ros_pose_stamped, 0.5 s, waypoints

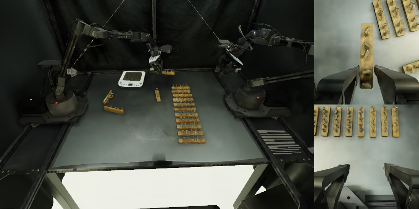R 95 -322 161, 1 57 -82, 100 -1 1, 54. L 271 -34 84, -11 -43 -90, -97 25 0, 22. Camera -696 24 588, 79 -3 -62, -4 -100 -1
right_pose: {position: {x: 0.0953, y: -0.3224, z: 0.1610}, orientation: {x: -0.676, y: -0.672, z: -0.217, w: 0.209}}
right_gripper: {position: 0.0544}
left_pose: {position: {x: 0.2713, y: -0.0344, z: 0.0844}, orientation: {x: 0.596, y: -0.770, z: 0.141, w: 0.180}}
left_gripper: {position: 0.0224}

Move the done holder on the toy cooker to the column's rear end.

right_pose: {position: {x: 0.0954, y: -0.3223, z: 0.1612}, orientation: {x: -0.676, y: -0.672, z: -0.217, w: 0.209}}
left_pose: {position: {x: 0.2456, y: -0.1108, z: 0.0653}, orientation: {x: 0.665, y: -0.711, z: 0.159, w: 0.162}}
left_gripper: {position: 0.0000}
